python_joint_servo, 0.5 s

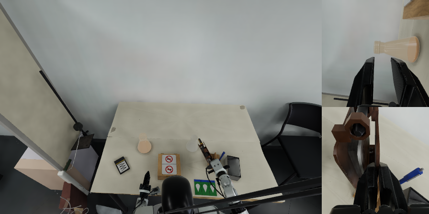R joints 11 -60 -24 -37 40 40 10, 299 -255 153, 93 12 -34, 26 -87 41, 3. L joints 24 43 -30 -42 67 32 25, 235 137 117, 98 -16 9, 9 -1 -100, 21. Camera -116 59 1077, 68 0 -73, -1 -100 -1
right.servo_j([0.195, -1.042, -0.420, -0.650, 0.694, 0.697, 0.168])
right.gripper.move(0.003)
left.servo_j([0.427, 0.751, -0.523, -0.726, 1.173, 0.550, 0.439])
left.gripper.move(0.021)

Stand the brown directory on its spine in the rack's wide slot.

right.servo_j([-0.136, -0.813, -0.357, -0.682, 0.994, 1.226, -0.463])
right.gripper.move(0.000)
left.gripper.move(0.020)
